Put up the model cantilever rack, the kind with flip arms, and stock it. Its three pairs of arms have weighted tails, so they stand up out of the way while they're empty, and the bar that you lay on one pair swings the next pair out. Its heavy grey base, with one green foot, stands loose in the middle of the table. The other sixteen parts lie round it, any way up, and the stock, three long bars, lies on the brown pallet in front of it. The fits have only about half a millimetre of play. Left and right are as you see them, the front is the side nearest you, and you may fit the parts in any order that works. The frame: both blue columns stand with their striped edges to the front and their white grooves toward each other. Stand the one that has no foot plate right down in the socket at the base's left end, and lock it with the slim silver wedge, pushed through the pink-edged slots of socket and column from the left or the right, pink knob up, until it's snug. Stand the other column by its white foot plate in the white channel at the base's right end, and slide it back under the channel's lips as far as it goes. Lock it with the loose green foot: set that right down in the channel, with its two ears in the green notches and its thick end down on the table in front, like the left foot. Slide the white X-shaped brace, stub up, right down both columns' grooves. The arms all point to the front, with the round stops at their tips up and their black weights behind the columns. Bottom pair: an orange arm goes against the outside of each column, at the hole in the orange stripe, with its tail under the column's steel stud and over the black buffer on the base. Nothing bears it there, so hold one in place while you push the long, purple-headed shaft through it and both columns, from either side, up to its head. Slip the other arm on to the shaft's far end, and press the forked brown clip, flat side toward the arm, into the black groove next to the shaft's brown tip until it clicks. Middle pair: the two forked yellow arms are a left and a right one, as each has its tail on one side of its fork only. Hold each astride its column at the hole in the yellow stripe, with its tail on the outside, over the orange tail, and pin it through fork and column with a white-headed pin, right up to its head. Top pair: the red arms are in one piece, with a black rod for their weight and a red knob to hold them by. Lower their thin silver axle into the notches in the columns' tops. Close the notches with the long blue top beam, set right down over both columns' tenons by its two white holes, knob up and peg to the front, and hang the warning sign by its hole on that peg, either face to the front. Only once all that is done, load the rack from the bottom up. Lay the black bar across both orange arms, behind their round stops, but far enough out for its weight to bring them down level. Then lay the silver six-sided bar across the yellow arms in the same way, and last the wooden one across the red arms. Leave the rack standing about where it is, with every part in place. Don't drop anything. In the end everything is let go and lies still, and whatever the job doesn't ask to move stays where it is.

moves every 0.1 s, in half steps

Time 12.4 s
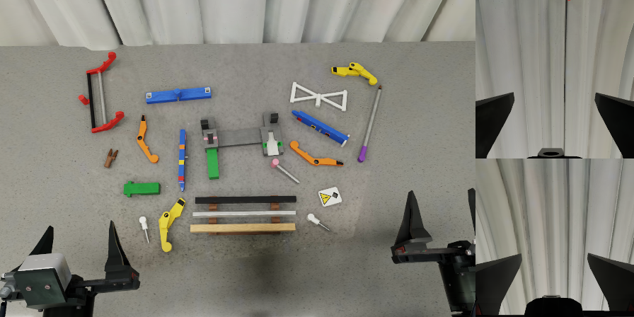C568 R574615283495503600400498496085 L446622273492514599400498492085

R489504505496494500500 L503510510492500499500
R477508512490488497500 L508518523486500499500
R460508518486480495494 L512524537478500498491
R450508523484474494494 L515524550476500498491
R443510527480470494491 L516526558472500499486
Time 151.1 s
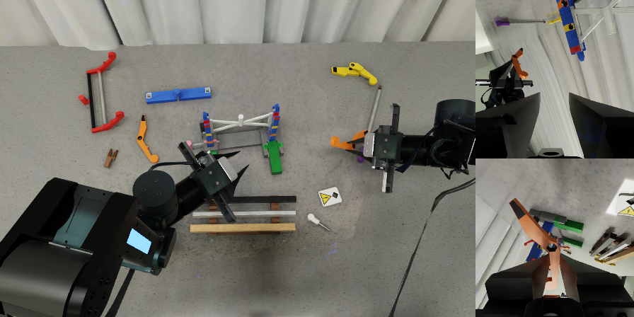C568 R560661321422555531493540409012 L507650310579517559447469579030

R486470475522470524490 L571494491526536501500
R482468474522470524490 L571494491524538500500
R480468474520470524490 L571494491524538500500
R475468471520472522490 L571496491524536502500
R473470469518474522490 L569500491522536502500
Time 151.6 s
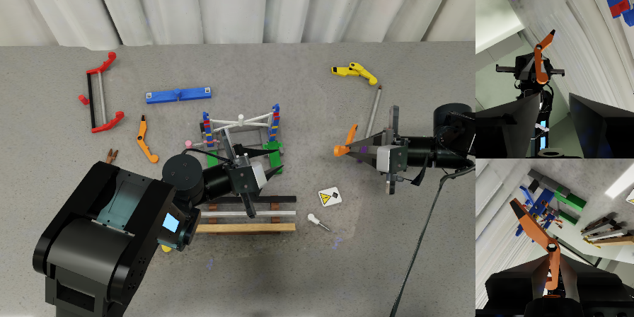C568 R556656317409537520506557418012 L524647310593506536471451582030

R480478478511484515490 L543504492512524501500
R480484482505490513490 L537508492510520503500
R481486486503492510490 L539506494510518503500
R479486486501492510490 L543506494510520503500
R485488487499494508490 L529510495506514503500
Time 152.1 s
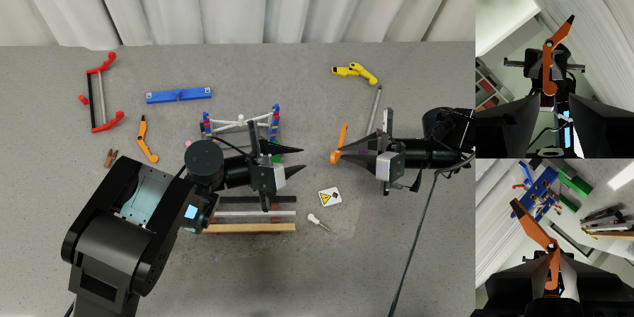C568 R552653314406530514509564424012 L534646309598504521485442580030

R493490491495498506490 L522512496502510502500
R497492494493500505490 L520510496502510502500
R499494494493500505490 L518510496502508502500
R499494494493500505490 L517510496500506502500
R499494494494502503490 L517510496500506502500
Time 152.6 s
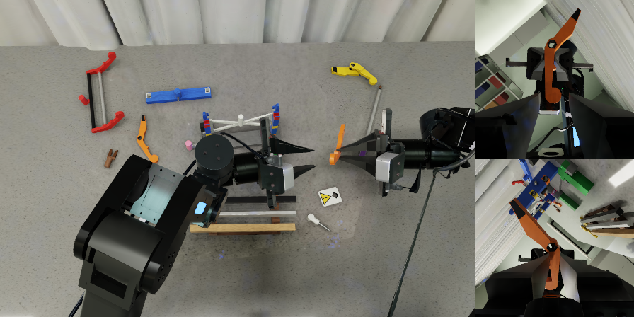C568 R551653313405529513509564424012 L538646309599503516489439578030

R500494496 L516510498500506502500
R500494500 L514510497500506502500
R502494504 L510510497
L504510496
L500510498
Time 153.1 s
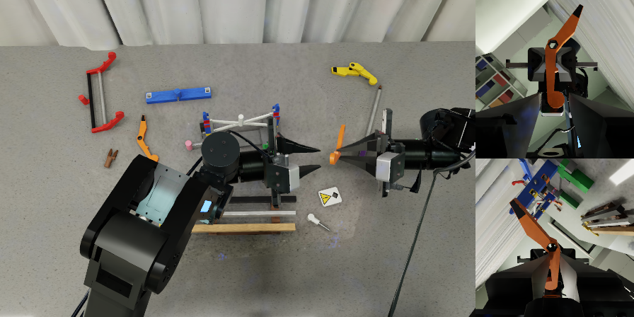C568 R551653313405528513508563423012 L541646309599503513492437577030

L500512498
L500510498
L500510498
L500508498
L500506500
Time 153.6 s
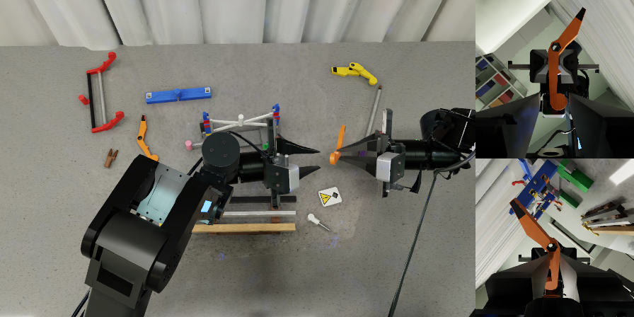C568 R551653313405528513508563422012 L541647308599504512493438578030

hold
hold
hold
L516500502
L528500501502502500500
L524502500
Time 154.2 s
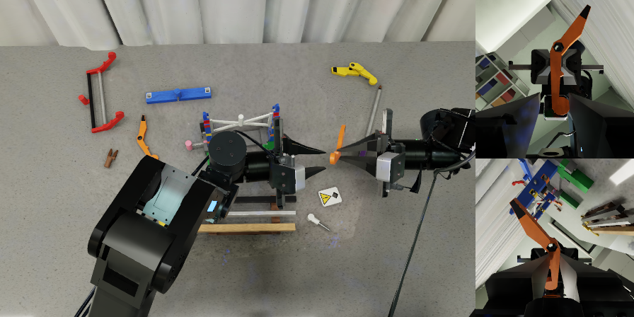C568 R551653313405528513508563423012 L544648308599504510494437578030

L518502504
L515502508
L518500506
L512500503
L510500505
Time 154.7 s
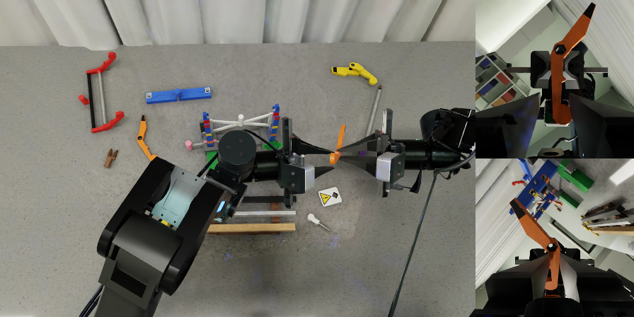C568 R551653313405528513508563423012 L548648308599504510495437578030

L512500505
L516502504
L516502504
L508500505500498500471
L502500504500498500471
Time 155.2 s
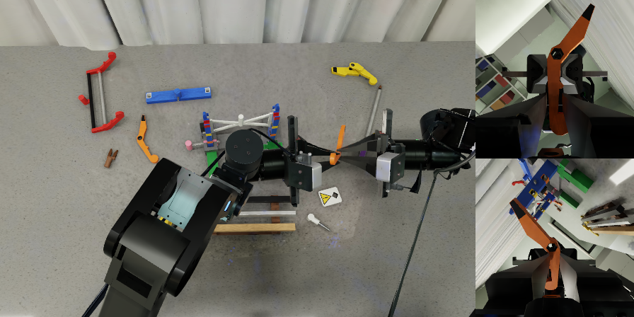C568 R551652313405528513508563423012 L550648309599504512493437578013

L500500498500500500485
L500500500500500500491
L500500500500500500491
L500500498500500500491
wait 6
R500500500500500500515
R500500500500500500515
R500500500500500500511
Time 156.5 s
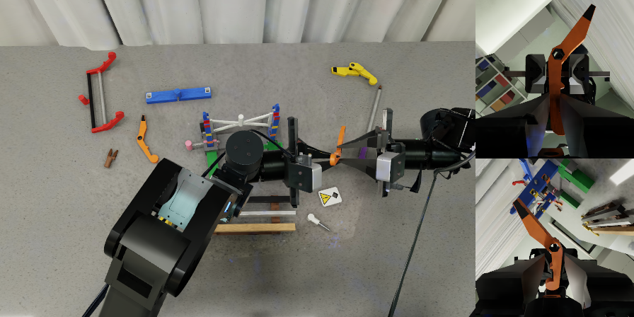C568 R551652313405528513508563423025 L550648309599504511494437578010

hold
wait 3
R518496498
R537492496
R537504494503500494500
R531518493505498488500
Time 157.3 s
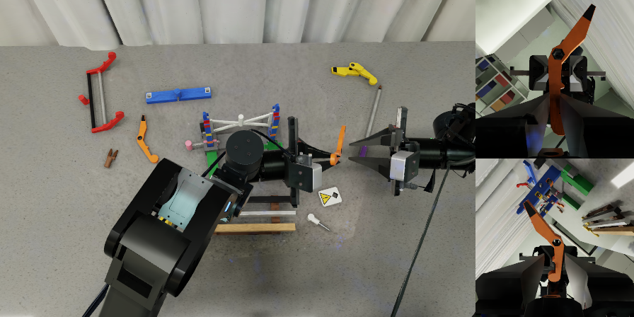C568 R557651314406529515508565424026 L550648309599504511494437578010

R524528500512496477500
R527534507515498469500
R529536511518498462500
R529532515516498457500
R527532515514498455500
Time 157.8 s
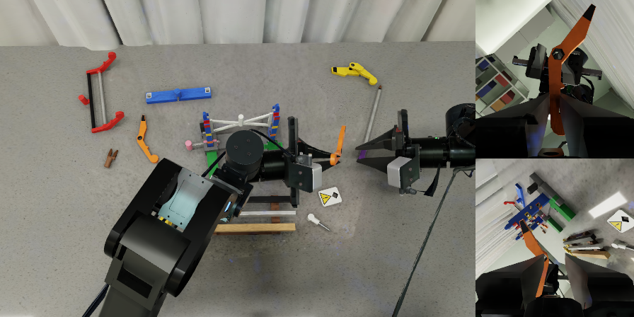C568 R563657315414548518524569432026 L550648309599504511494437578010

R525530514512496455500
R525530512512496457500
R525530510510496457500
R525528512510494455500
R525526514508494455500
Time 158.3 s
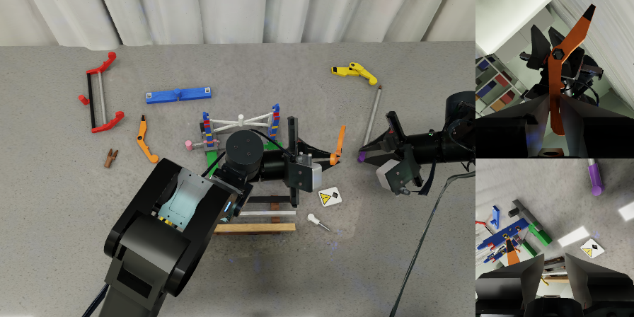C568 R569664317437575521552561440026 L550648309599504511494437578010

R525526512510494455500
R527528513510494455500
R528528517510494455500
R530530519512494455500
R534532521512494455500
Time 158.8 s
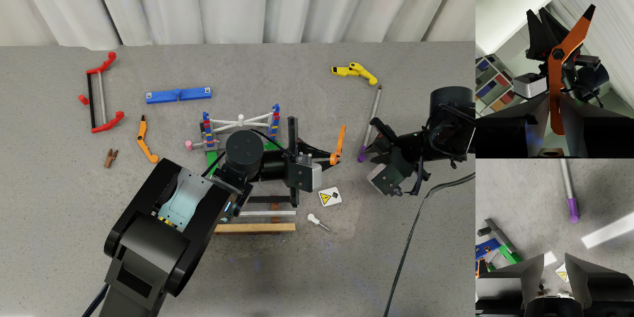C568 R575671320465590524573543446026 L550648309599504511494437578010

R536532526515494453500
R537534530517494453500
R537540530516496455500
R537542534516496457500
R531538535516498461500
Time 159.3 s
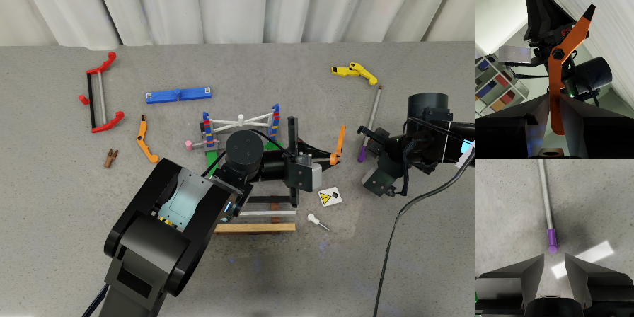C568 R582678324493594532585523452026 L550648309599504511494437578010

R523528528515498471500
R511520527515496471500
R503518526515494469500
R500514522512494475500
R497504512510492481500
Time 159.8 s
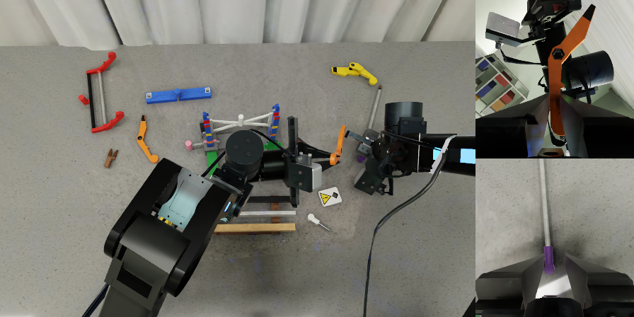C568 R583683330512590542590509457026 L550648309599504511494437578010

R495496506508492485500
R488494503505492486500
R487490507505492486500
R489490507508492485500
R491490505505494486500
